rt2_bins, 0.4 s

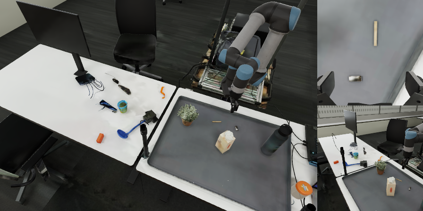R 410 26 197, -1 0 -100, -91 -40 1, 85. Camera 1311 -62 1138, -59 -26 -77, -41 91 0

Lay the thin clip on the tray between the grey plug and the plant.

0 128 128 128 128 128 128 1
